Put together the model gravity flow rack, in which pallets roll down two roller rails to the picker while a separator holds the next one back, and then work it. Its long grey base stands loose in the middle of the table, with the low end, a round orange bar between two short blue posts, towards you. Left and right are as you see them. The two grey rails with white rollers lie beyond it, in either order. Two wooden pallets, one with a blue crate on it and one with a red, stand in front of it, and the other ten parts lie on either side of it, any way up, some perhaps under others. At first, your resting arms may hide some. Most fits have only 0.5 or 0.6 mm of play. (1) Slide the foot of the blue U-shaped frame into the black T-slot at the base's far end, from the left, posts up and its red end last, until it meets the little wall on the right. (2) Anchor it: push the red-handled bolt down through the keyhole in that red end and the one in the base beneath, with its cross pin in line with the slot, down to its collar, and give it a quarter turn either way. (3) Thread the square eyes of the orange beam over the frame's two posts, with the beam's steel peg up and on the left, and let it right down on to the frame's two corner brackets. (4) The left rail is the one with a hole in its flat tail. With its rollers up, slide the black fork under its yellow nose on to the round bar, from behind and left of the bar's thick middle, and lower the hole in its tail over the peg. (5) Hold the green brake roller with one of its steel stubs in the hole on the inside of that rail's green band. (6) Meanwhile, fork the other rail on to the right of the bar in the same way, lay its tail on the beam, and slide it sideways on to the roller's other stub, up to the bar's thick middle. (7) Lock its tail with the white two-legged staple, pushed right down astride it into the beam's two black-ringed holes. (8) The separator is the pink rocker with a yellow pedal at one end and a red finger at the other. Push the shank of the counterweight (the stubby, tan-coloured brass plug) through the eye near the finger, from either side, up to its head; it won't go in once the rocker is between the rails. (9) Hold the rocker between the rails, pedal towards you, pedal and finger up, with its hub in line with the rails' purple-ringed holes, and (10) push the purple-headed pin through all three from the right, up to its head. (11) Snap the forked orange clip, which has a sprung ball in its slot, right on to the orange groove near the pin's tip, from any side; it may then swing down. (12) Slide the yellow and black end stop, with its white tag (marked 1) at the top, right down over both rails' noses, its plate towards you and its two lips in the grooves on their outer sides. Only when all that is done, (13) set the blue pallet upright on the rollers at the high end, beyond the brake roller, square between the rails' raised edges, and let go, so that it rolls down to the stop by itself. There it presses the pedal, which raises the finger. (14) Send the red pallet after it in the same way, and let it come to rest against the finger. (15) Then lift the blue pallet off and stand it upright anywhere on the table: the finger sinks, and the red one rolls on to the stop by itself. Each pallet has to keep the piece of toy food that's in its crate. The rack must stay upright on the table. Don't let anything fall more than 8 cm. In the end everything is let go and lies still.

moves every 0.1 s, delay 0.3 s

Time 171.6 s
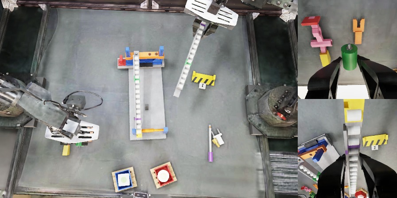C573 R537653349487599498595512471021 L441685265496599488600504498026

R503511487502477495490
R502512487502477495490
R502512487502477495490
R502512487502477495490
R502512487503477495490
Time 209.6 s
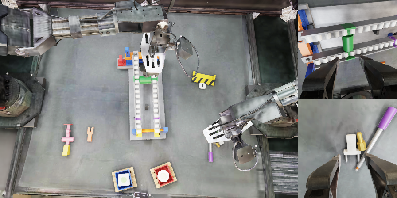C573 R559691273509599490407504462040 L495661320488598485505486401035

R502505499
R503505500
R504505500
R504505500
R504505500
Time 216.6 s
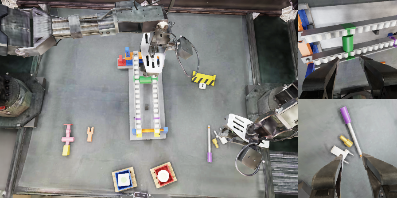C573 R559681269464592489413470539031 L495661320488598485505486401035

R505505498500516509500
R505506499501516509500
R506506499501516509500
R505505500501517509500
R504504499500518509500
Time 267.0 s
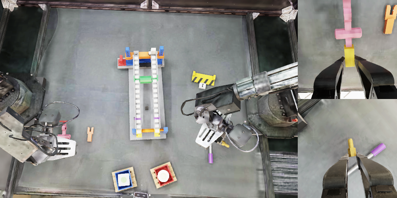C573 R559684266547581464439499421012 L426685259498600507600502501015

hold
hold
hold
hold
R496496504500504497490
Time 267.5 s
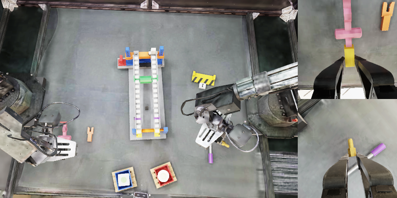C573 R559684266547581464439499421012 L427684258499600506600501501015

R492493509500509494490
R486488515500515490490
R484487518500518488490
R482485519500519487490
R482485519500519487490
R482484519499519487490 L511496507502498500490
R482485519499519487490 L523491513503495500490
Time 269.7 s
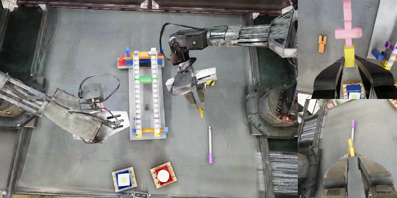C573 R538664291536554424412547492012 L466668278494597522597500526016

R486489514499513493490 L535486522505493500490
R486489514499513493490 L535486522505493500490
R486489514499513493490 L536485523505494500490
R485489514499513493490 L535486523505494500490
R485488515499514492490 L535485523505493500490
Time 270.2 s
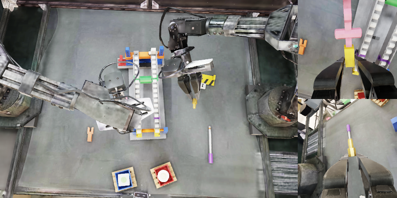C573 R533660296528550418418557508012 L480663285492596527594499534016

R486489514500513493490 L533485521505494500490
R484489516500515492490 L530485520505495500490
R481488519499517491490 L529485520505495500490
R480488521499519490490 L519489514503496500490
R480487522500520490490 L508493509502497499490
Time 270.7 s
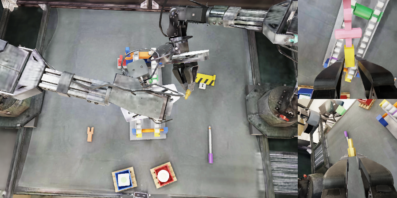C573 R527655302516547413432569525012 L496657293488594533590497543016

R479488521500519490490 L502495505
R479487521500519491490 L502496504
R479487521500519491490 L501496503
R479487522500520491490 L501496503
R477488520500519492490 L501497503
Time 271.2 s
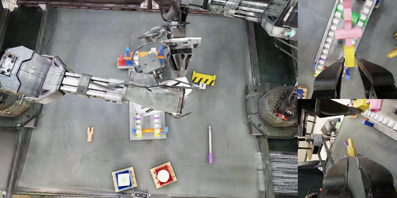C573 R520651311499546411457580541012 L502655297485593535588496547016

R477489516500516493490 L500497502
R481491511500511496490 L500497501
R483494504500506499490 L500497501
R485496500501503501490 L500497501
R486497498 L500497501
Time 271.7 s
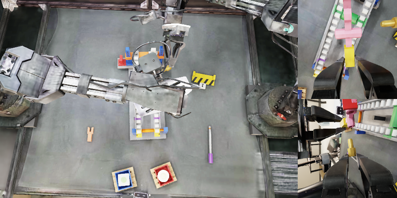C573 R512647319483547413484586549012 L502655297486592536588495547016

R487497495 L500497500
R487496494500501502490
R487495494
R488496496
R490497496
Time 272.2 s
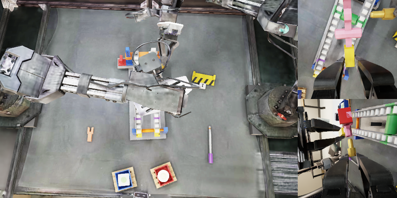C573 R508647319481548414488586550012 L502655298486592536588495547016

R492496497
R494496498
R495496499
R496496499
R496496499
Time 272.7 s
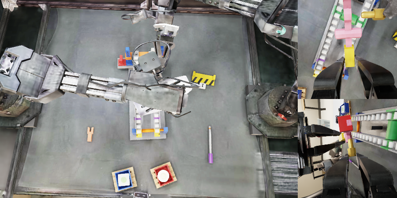C573 R505647318480547414489586550012 L502654298486592536588495547016

R497497498
R498498499
R499499499
hold
hold
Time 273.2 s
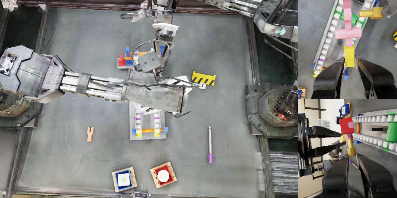C573 R504646318479547414488586550012 L502654298486592536588495547016

R498501499
R495502497500501501490
R496502497
R498502498
R500502500
R501502499
hold
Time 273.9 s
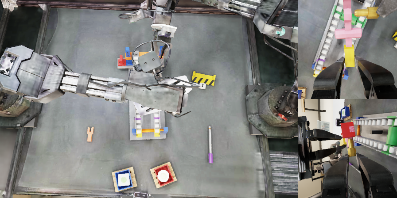C573 R502646317478547415488585551012 L502654298486592536588495547016

hold
R500502499500499500490
R499502498500498500490
R499502498
hold
R499499502
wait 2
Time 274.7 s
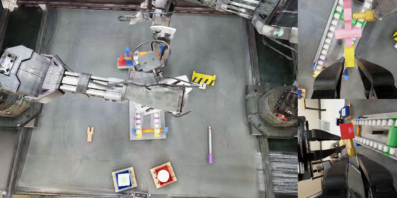C573 R502647316479547414487586550012 L502654298486592536588495547016

hold
hold
hold
hold
R498500499
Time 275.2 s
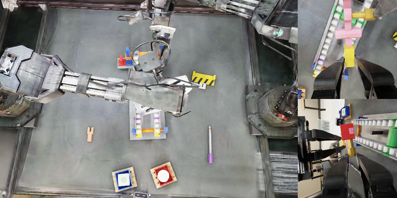C573 R502647317479547414486585550012 L502654298486592536588495547016

R496500498
R495500497
R494500496
R496500497
R497500497
R498500498
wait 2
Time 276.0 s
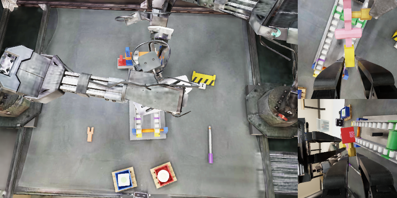C573 R500647316480547414486585551012 L502654298486592536588495547016

hold
hold
hold
hold
hold
R498500498
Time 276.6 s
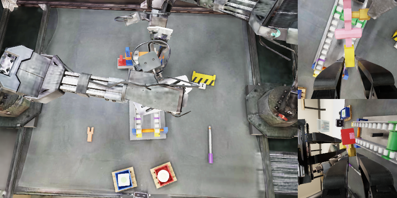C573 R500647316479547414486585550012 L502654298486592536588495547016

R495500497
R494500497
R494500496
R493500497
R494499497
R496500498
R498500499
R498500498
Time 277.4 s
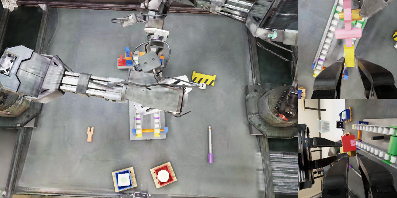C573 R497647315479547414487585550012 L502654298486592536588495547016

R498500499
R498500498
R498500498
R498500498
R498500498
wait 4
R500500500500500500516
R500500500500500500516
R501499499500499500512
R504500503 L498500499
R504501506
R503500506
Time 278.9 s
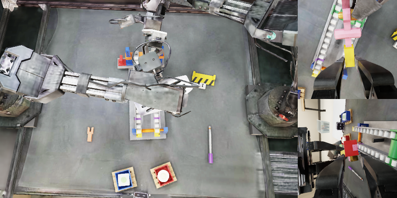C573 R496647313479547414486585550025 L503654298487593536588494547016

R503500506
R502501504
R502497508
R503494512
R504492515
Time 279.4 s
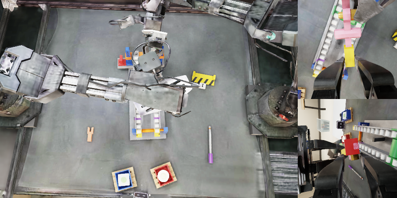C573 R496647314480547414486585550026 L503654298486592536588495547016

R504492515
R503494513
R501496507
R501496506
R501497506
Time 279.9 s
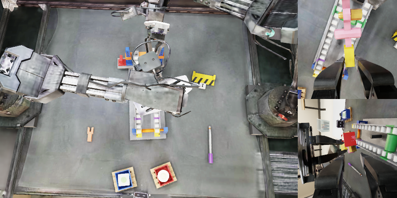C573 R498644319480547414486585550026 L502654298486592536588495547016

R502496507
R502496508
R502496508
R501497505
R500499502
